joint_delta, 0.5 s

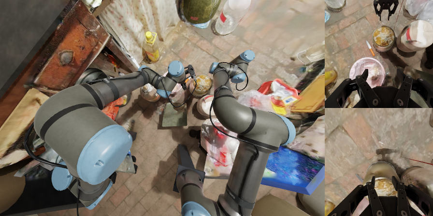R joints -94 -179 -38 -60 100 53, 803 -446 182, -10 15 -98, -84 -54 0, 56. L joints -113 -149 -81 -29 83 33, 645 -146 357, 14 -21 -97, -84 -54 0, 88. Camera 390 -126 1097, 2 13 -99, 22 -97 -12

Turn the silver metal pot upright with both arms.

R500500500500500500499 L451246805454510452500
